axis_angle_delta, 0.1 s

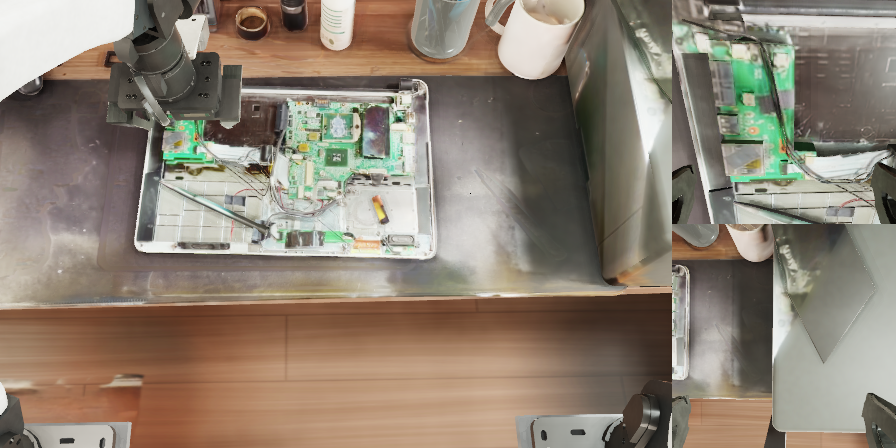R 271 -345 308, 44 3 -90, 1 -100 -3, 90. L 374 155 62, 5 -4 -100, -1 -100 4, 90. Camera -23 4 731, 37 -3 -93, -2 -100 2

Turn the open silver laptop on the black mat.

left position: -0.6 0.6 -0.4; rotation: 0.60 0.78 0.18 3.1
